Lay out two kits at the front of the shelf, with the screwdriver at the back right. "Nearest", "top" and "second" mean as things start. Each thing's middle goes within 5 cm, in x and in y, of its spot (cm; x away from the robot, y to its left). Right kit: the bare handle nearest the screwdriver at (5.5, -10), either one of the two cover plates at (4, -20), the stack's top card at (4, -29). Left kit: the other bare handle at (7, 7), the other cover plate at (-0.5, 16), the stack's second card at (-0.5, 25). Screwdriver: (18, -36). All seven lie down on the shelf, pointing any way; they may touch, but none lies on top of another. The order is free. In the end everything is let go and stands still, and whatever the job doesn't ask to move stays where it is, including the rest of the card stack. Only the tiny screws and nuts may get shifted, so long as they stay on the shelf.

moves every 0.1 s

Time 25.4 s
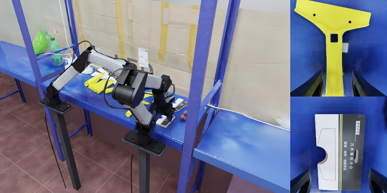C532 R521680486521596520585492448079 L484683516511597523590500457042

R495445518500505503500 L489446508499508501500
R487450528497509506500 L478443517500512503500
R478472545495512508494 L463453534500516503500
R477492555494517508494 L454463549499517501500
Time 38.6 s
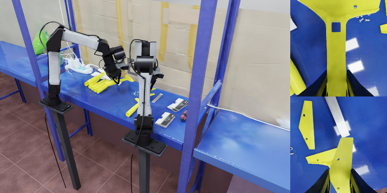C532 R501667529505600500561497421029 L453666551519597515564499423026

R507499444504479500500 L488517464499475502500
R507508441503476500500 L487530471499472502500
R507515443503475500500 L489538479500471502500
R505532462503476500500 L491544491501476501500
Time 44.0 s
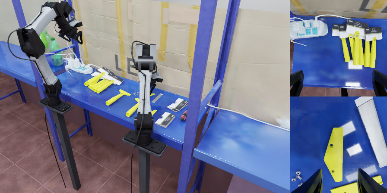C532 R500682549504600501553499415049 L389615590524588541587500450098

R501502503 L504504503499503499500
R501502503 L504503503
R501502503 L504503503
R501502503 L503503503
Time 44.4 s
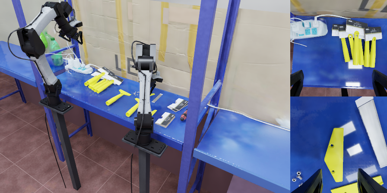C532 R500682549504600501553499415049 L389615590524588541586500450098

R500502502 L503503503
L503503503
L503503503
L503503503
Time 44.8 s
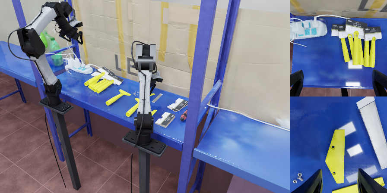C532 R500682550505600501552499415049 L389615590525588540586499449098

L503503503
L502502503
L501501503
L500501503
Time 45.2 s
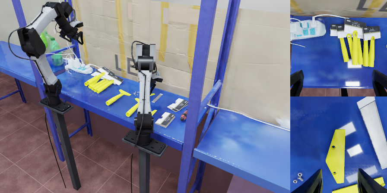C532 R500682550505600501552499415049 L390615590525589539585498448098

R501505502 L500501502
R501509504 L500501502
R500513506 L500501502
R500513507 L500501502
R500511506 L500501502
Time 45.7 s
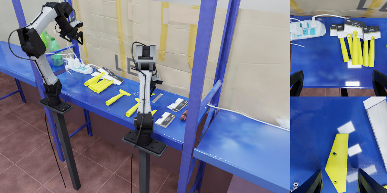C532 R500687551505600500552497415049 L390615590525589539585498448098

R500509505 L500501502
R500506504 L500501502
R500504501
R500503498
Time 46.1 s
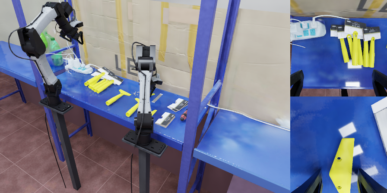C532 R500688552505600502552499415049 L390615591525588539585499448098

R500503498
R500504498
R500504498
R500503498
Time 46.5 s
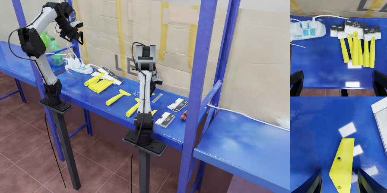C532 R500688552505600502552499415049 L390616591525588539586498448098

R500503498
R500503498
R500503498
R500504498
R500503498
R500503498
R500503498
R500503498
R500504498
R500503498
R500503498500500500495
R500503497499500500495
R501503497499500500490
R501503497499501500490
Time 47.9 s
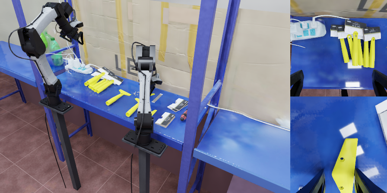C532 R499688553505600503553500415039 L390616591525588539586498448098

R502503496499501500490
R501503495498501500490
R501503495498500501490
R501503495498500501490
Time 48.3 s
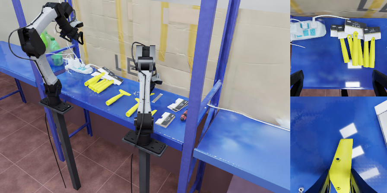C532 R500688553505600503552500415029 L390616591525588539586498448098

R501503495498500501490
R501503495498500501495
R501503495498500501495
R501493495498500501495
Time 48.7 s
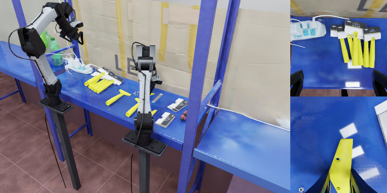C532 R500688553505600503552500415029 L390616591525588539586498448098

R501483495498500501505
R495467494
R490452495
R481444496
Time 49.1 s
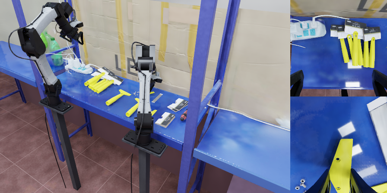C532 R499683553505600501552498415029 L390616591525588539586498448098

R472442493
R471448489
R474453489
R486463491
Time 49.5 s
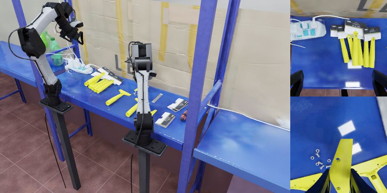C532 R490674552505600500554497416029 L390616591525588539586498448098

R494471493501503501500
R499476495502502501500
R500477497503502501500
R500477499504501501500
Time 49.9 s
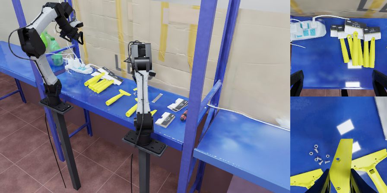C532 R489673550505600498553496415029 L390616591525588539586498448098

R500477499504501501500
R500477499504501501500
R500477499504501501500
R500477499504501501500
R500477499504500501500
R500477499504500501500
R500480500504500501500
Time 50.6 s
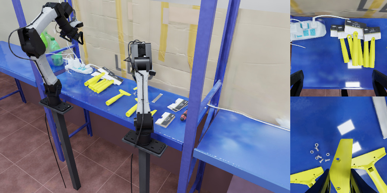C532 R489671550505600499552497415029 L390616591525588539586498448098

R500484500
R500486500
R500486500
R500486500
R500486500
R499486500
R500486500
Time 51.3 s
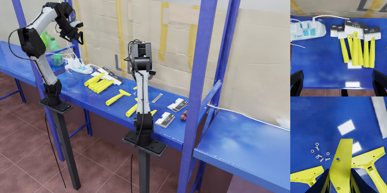C532 R489670550505600500552497415029 L390616591525588539586498448098

R500487501
R500489501
R499490501
R500491501
R500491501
R499491501
R488491499501498501500
R478491497501496501500
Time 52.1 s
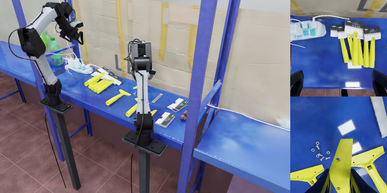C532 R488669550505600500553497415029 L390616591525588539586498448098

R462491495501493501500
R451491493502491501500
R440491490502489501500
R435491489502488501500
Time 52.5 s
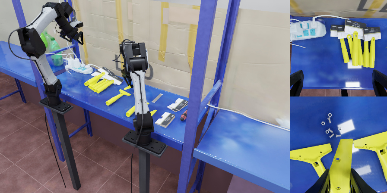C532 R471669547505600501563497422029 L390616591525588539586498448098

R431491489502488501500
R429492490501488501500
R429498489499488500500
R430507487497488499500
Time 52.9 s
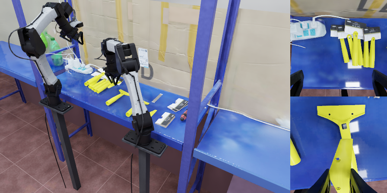C532 R446664545502600507575503434029 L390616591525588539586498448098

R435522484495488498500
R440530484495488497500
R458543488496489497500
R474553493497491498500
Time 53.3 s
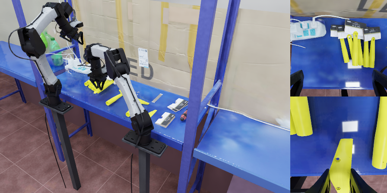C532 R426672540503600505584501446029 L390616591525588539586498448098

R491554498497495498500
R497553503499497499500
R497544505
R498537505
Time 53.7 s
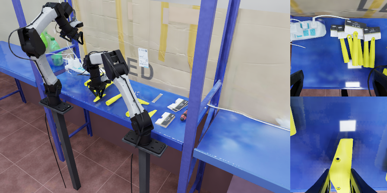C532 R425684539504600503585498448029 L390616591525588539586498448098

R497525506
R499519505
R500515503499499500514
R502515501498499499514
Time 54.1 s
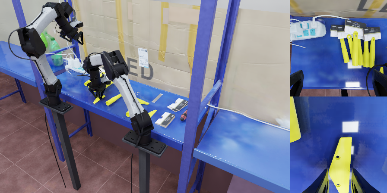C532 R424686540502600506585501448037 L390616591525588539586498448098

R503515499497499498510
R503515498497499498500
R503515498497499498500
R503515498497499498500
R503502498497499498500
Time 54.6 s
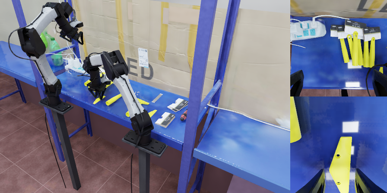C532 R424686540502600506585501448043 L390616591525588539586498448098

R503490498497499498500
R503469499
R503451499499499498500
R522447493501500496500
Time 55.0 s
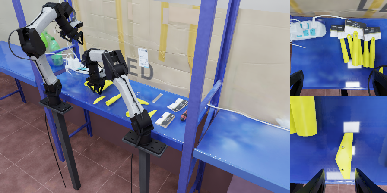C532 R423676542501600508585503448043 L390616591525588539586498448098

R543451485500500493500
R569468478501501491500
R581473481505501492500
R585482484508501494507
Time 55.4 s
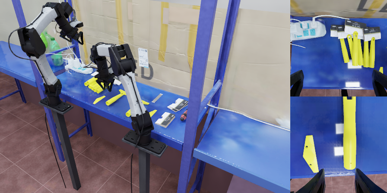C532 R444668533510599504584494446044 L390616591525588539586498448098

R579487491511500495507
R576491495512498496510
R575493495512498495507
R575493495512497495511
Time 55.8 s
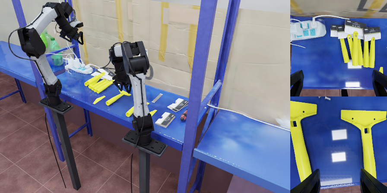C532 R471666527515598510581494442057 L390616591525588539586498448098

R576492495512497494507
R576492494512496494510
R577493493511496493507
R577494492511496493510
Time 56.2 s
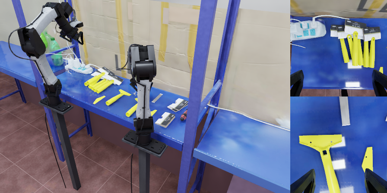C532 R497665521520597517579495439070 L390616591525588539586498448098

R577494493510495493507
R577494493510494492510
R576494493509493492507
R568499496509492493507
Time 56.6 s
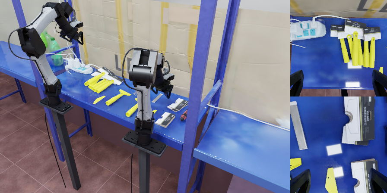C532 R524665514527594521576493435082 L390616591525588539586498448098

R562503500509492494500
R544514508508491495500
R531522515508491495500
R516525519506492496500
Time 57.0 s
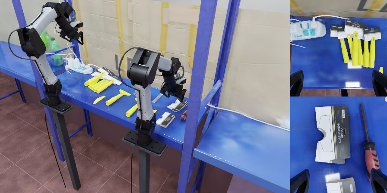C532 R538671512530592525577492437084 L390616591525588539586498448098

R510522519506494498500
R507509517506496498500
R506501514506497498500
R505498511505498498500
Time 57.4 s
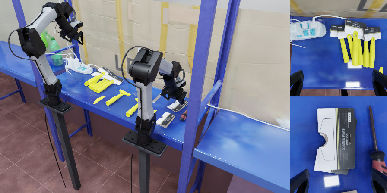C532 R540675515530591528579493440085 L390616591526588539586498448098

R503499508504499499500
R502500506503499499500
R502501505
R501501505
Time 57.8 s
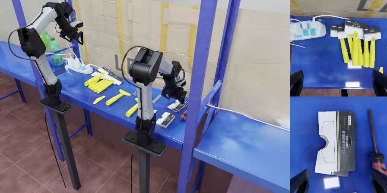C532 R540675516530591529579493440085 L390616591526588539586498448098

R501501504
R501501504
R502501504
R501501504
R501501504
R501501504
R502501504
R502500504
R501500504
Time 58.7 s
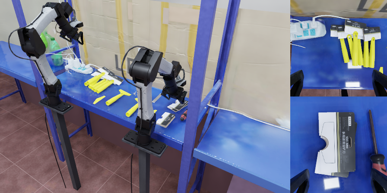C532 R540675516531591529580493440085 L390616591526588539586498448098

R501501503
R501501503
R500501503
R500501503
R500501503
R501501503
R501501503
R500501502
R500501502
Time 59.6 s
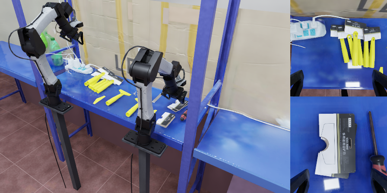C532 R540675516531590530580493440085 L390616591526588539586498448098

hold
R503508506
R506515510
R507523512
R507524511
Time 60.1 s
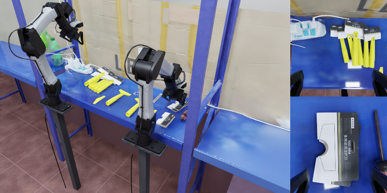C532 R541680518530591528580492440085 L390616591526588539586498448098

R505519509
R505514508504500499500
R504507507504500499500
R503502506503500499500
